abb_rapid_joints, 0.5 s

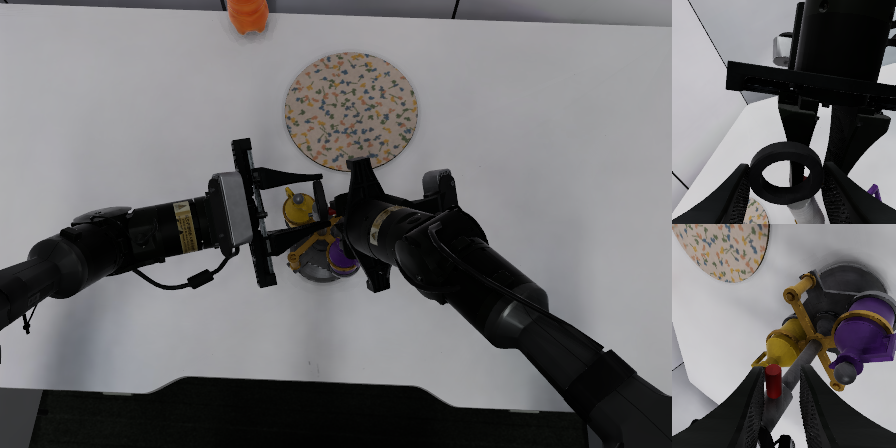R joints 39 101 -67 6 27 105, 346 -28 167, 42 39 -82, -83 -20 -52, 21. L joints -18 108 -51 65 -61 -9, 349 6 199, 29 -94 -18, -90 -21 -38, 45. Camera 104 -28 872, 31 1 -95, 4 -100 0
T_ROB_R: MoveAbsJ [38.5,100.9,-66.6,5.9,26.5,104.7], vmax, fine, tool0;
T_ROB_R: g_MoveTo 20.7;
T_ROB_L: MoveAbsJ [-18.4,108.5,-50.9,65.3,-61.1,-8.6], vmax, fine, tool0;
T_ROB_L: g_MoveTo 45.3;

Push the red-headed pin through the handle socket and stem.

T_ROB_R: MoveAbsJ [35.1,96.1,-57.4,-2.4,16.7,103.7], vmax, fine, tool0;
T_ROB_R: g_MoveTo 59.5;
T_ROB_L: MoveAbsJ [-18.7,108.3,-50.5,64.9,-61.2,-8.1], vmax, fine, tool0;
T_ROB_L: g_MoveTo 0.0;
